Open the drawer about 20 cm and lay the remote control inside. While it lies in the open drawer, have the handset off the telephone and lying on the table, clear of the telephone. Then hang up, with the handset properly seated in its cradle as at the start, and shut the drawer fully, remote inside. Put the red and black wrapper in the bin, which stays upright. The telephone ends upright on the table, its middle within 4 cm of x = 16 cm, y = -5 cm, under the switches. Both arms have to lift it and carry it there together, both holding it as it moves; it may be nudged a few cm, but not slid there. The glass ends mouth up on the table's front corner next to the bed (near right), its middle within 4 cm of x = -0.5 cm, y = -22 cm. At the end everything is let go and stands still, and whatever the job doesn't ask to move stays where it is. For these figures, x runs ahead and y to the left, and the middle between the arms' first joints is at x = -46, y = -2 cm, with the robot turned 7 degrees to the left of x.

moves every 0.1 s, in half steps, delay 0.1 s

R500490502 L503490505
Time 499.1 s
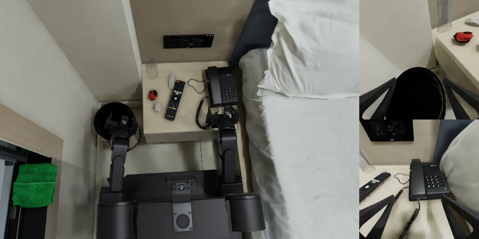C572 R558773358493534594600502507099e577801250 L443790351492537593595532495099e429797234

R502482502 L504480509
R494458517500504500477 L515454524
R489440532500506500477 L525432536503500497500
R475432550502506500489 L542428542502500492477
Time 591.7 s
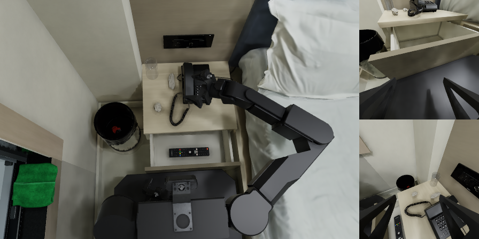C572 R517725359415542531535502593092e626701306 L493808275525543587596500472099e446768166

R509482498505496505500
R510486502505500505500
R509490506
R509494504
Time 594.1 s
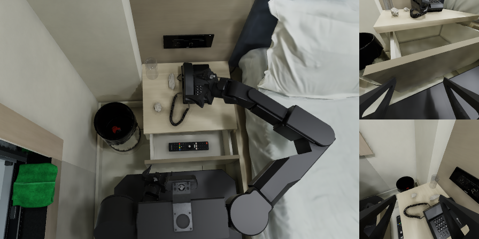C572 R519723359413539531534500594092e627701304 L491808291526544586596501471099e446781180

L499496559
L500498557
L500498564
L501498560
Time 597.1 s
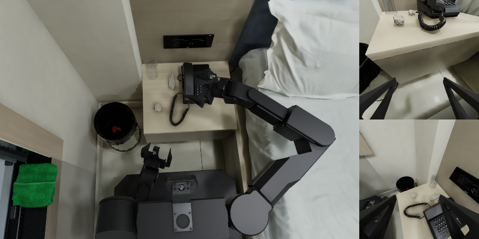C572 R519723359413539531534500594092e627701304 L489804316525546585596499472099e448796205

L498370508509500498500
L484372535513500497474
L475384550511500494474
L459416556509498498485
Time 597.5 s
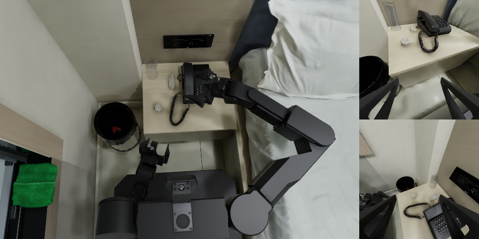C572 R519723359413539531534500594092e627701304 L487785319526546585596499471080e447798214

L457436554508498500500
L457458548
L472470535
L477478530
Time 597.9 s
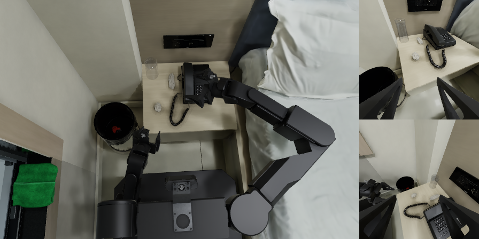C572 R519723359413539531534500594092e627701304 L479773330526542587596500472072e443800230

L480486526
L475484529
L480484524
L486490517
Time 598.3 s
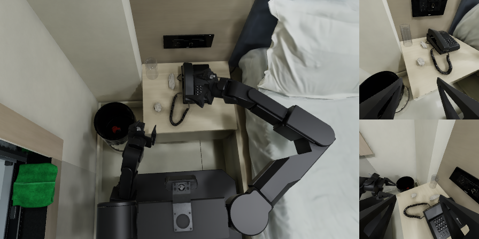C572 R519723359413539531534500594092e627701304 L475769335526542587596500471072e440800238

L489494514
L489494512
L492496510
L492494510
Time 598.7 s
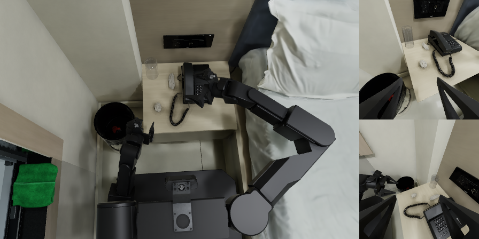C572 R519723359413539531534500594092e627701304 L473768338526542587596500471072e438800241

L492494510
L494494509
L497498505
hold
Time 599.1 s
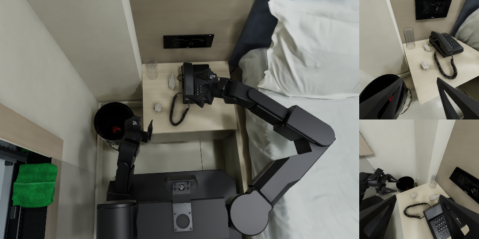C572 R519723359413539531534500594092e627701304 L472766339526542587596500472072e437799244

hold
hold
L503502503498500498500e502500502
L511504517497500493500e500498516
L524506538496498489500e500496539
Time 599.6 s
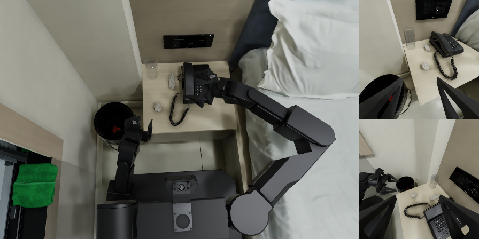C572 R519723359413539531534500594092e627701304 L472766340526543587596499472072e437799245

L540506558497498487500e500492564
L552512571495498487500e501486580
L558516580490496488500e504480593
L563522588488494489500e506472604
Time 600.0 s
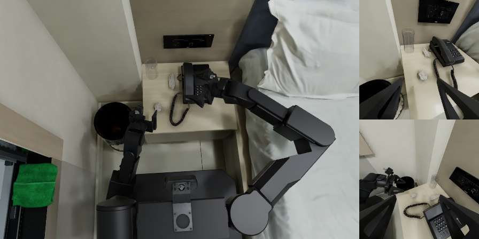C572 R519723359413539531534500594092e627701304 L478767352526542587597488477072e436796257

L566520592490490492500e508462610
L564524590490488498500e510454613
L558524589491484502500e512446611
L545522584494480507500e517438608
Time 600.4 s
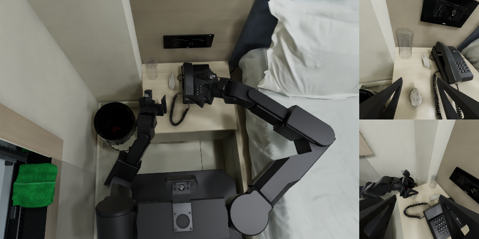C572 R519723359413539531534500594092e627701304 L486770370519546587598481489072e436788278

L530516578497476514500e518434602
L513508570500474516500e519430592
L500498566506472520500e519430582
L490490555508472520500e519432572
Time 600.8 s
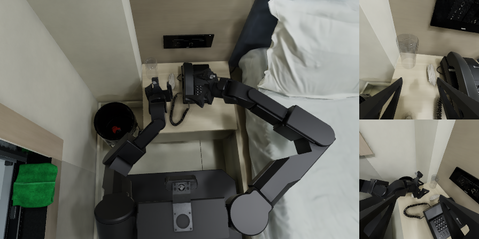C572 R519723359413539531534500594092e627701304 L487771386497546589599488510072e438775297

L486484546508476520500e518438559
L486480534509480516500e516448547
L491482525510484512500e515462534
L503490513507492508500e514478519
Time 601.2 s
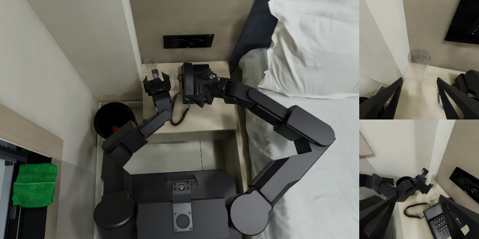C572 R519723359413539531534500594092e627701304 L480767394475538589596498528072e439764308

L514500503e512492509
L519502498
L519500498
L519498498
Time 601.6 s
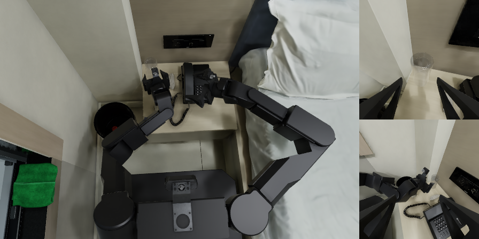C572 R519723359413539531534500594092e627701304 L479767396471536589595500531072e440761310

L519498498
L515498499
L508498500
hold
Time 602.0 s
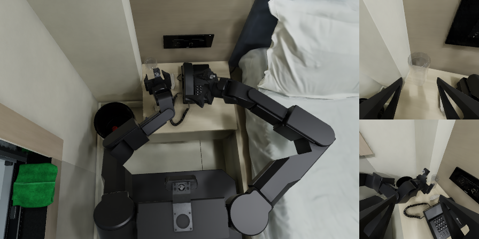C572 R519723359413539531534500594092e627701304 L481766395472536589595500530072e441761310

hold
R500504502497502497481
R501508506495506497481
R499518512489512494490
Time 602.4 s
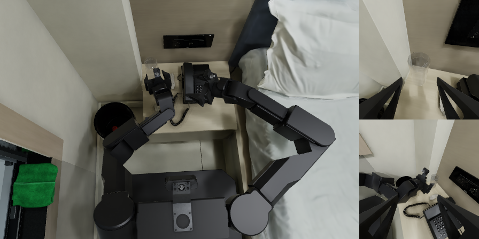C572 R519723359414540533536501593077e627701305 L481766395472536589595500530072e441761311

R497528516484516488500
R492538517481520486500
R484542517479520485500
R481544514477520483500
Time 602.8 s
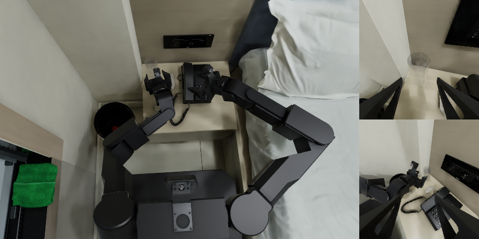C572 R522729366424550542552508585071e625700306 L481766395472536589595500530072e441761311

R484542519477522483500
R484540519479522483500
R485542521479522483500
R490542526477524485500
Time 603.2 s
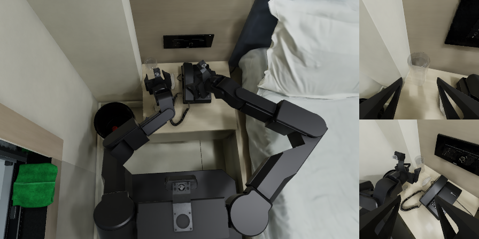C572 R522737371439565546568514572071e619699312 L481766395472536589595500530072e441761311

R491542531477526483500
R491540531479526483500
R489540530479524483500
R493542531477524483500
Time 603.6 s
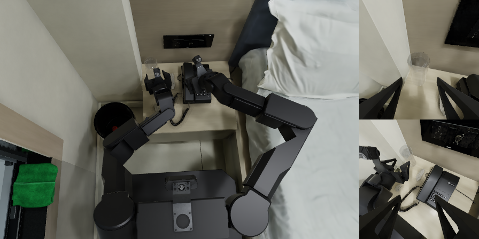C572 R522745376457578544583515554071e609697318 L481766395472536589595500530072e441761311

R495542534477526483500
R494540536479528483500
R493540533479528483500
R495540534477528483500
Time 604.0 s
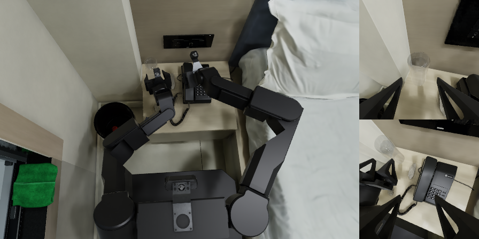C572 R523754382474589537593513534071e598696325 L481766395472536589595500530072e441761311

R496540536477528483500
R498542536481528484500
R499544534483526484500
R499554524485518486500
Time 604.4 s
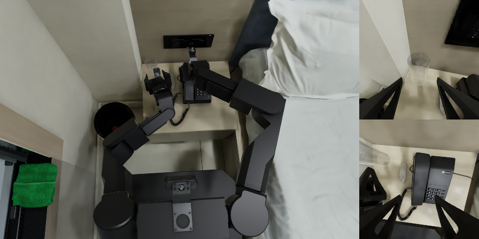C572 R523761389491596527599506514071e584696330 L481766395472536589595500530072e441761311

R497562516490514492500
R499552504493508494500
R497544497495502497500
R492536498
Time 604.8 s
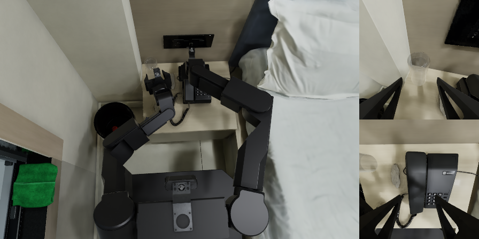C572 R524770392497598521600501505071e577700332 L481766395472536589595500530072e441761311

R491538496
R490536492
R489528494
R489522495
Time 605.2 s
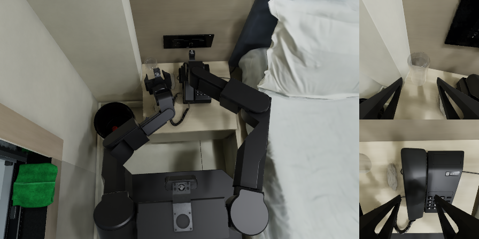C572 R524775392497598521600502505071e576703332 L481766395472536589595500530072e441761311

R489524495
R489526494
R489526495
R489524495
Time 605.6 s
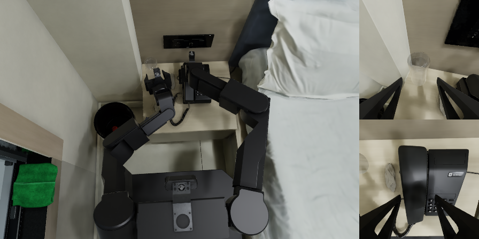C572 R524777392497598521600502505071e576705333 L481766395472536589595500530072e441761311

R489516495
R489512495
R489508495
R489508495
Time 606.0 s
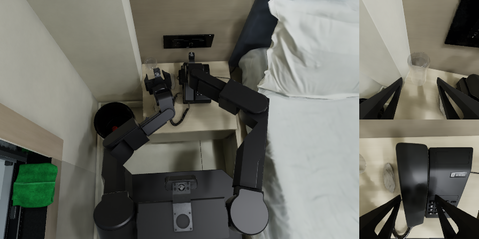C572 R524779392497598521600502505071e576706333 L481766395472536589595500530072e441761311

R489508495
R489508495
R491508496
R498506498
hold
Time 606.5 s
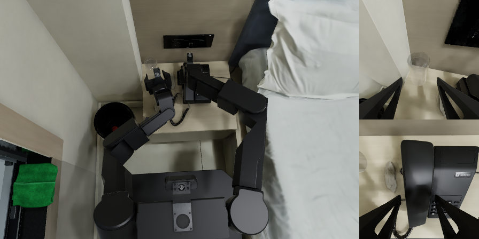C572 R523780391498598520600501506071e575706333 L481766395472536589595500530072e441761311

hold
hold
R502500500500502500460
R500500500500500500460
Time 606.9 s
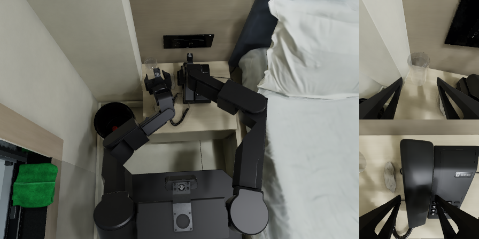C572 R523780391498598520600501506065e575706333 L481766395472536589595500530072e441761311

R500500500500500500473
R500500500500500500483
R500500500500500500483
R500500500500500500483
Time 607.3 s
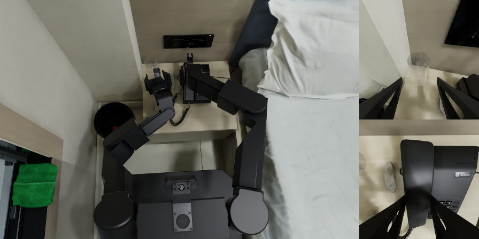C572 R523780391498598521600501506048e575706333 L481766395472536589595500530072e441761311

R500498500
hold
R500494500
R502492500
R502490500
R504490501
R506494501
R506496501
R504498501
R502502500
hold
R504502501
R504502499
R504502499
R504502499
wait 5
R502500500
R502498500
R502496498499500496490
R502492500499500494490
R502492502501500488490
R502492502502502482490
R496494501502500480490
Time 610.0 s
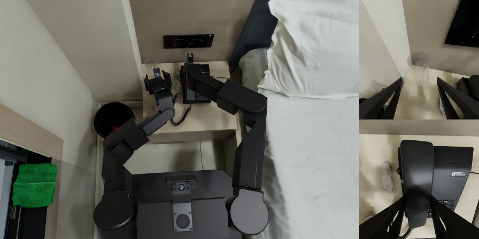C572 R524780391503598521600496506048e573705333 L481766395472536589595500530072e441761311

R495494503502500480490
R497496505501502484490
R497498505501502488490
R499500506501502494490
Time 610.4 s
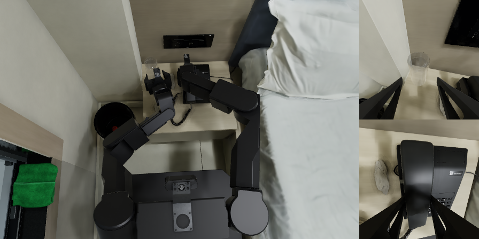C572 R524780391514597521599484506048e567703334 L481766395472536589595500530072e441761311

R499502504
hold
hold
hold
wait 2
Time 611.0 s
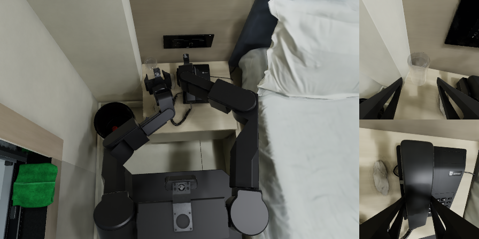C572 R524780391516596521598483506048e565703334 L481766395472536589595500530072e441761311

hold
hold
hold
hold
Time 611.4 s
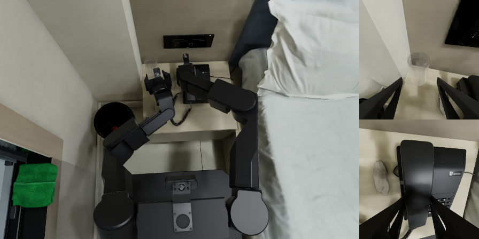C572 R524780391516596521598482505048e565703334 L481766395472536589595500530072e441761311

hold
R498500500
R496502499
R496500499500500500519
R496500499500500500519
R496500499500500500516
R492492500
